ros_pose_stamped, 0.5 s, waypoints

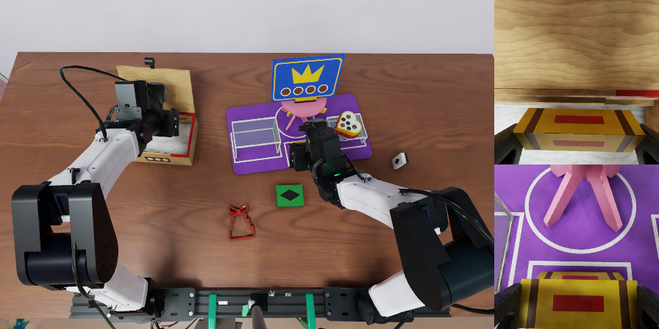R 400 -130 54, 71 10 -70, 14 -99 -1, 71. L 459 255 101, 61 -5 -79, -8 -100 0, 71. Camera 67 36 793, 35 -1 -94, 0 -100 1
right_pose: {position: {x: 0.4001, y: -0.1301, z: 0.0542}, orientation: {x: -0.920, y: -0.063, z: -0.386, w: 0.030}}
right_gripper: {position: 0.0712}
left_pose: {position: {x: 0.4587, y: 0.2552, z: 0.1010}, orientation: {x: 0.946, y: -0.037, z: 0.322, w: 0.013}}
left_gripper: {position: 0.0711}

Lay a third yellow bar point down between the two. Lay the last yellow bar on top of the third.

right_pose: {position: {x: 0.3980, y: -0.1320, z: 0.0411}, orientation: {x: -0.921, y: -0.066, z: -0.384, w: 0.025}}
right_gripper: {position: 0.0300}
left_pose: {position: {x: 0.4588, y: 0.2552, z: 0.1012}, orientation: {x: 0.946, y: -0.037, z: 0.323, w: 0.013}}
left_gripper: {position: 0.0300}
